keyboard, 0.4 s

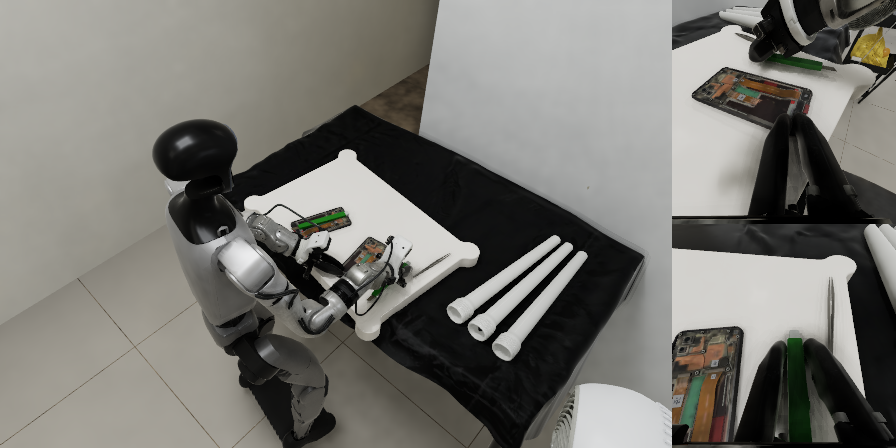R 175 965 752, 54 58 61, 75 0 -67, 16. L 10 957 734, 86 45 -21, -24 1 -97, 0. Camera 1015, 0 73 68, 100 0 0

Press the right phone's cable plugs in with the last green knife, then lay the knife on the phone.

R> a1 r7 k1 j1 x16
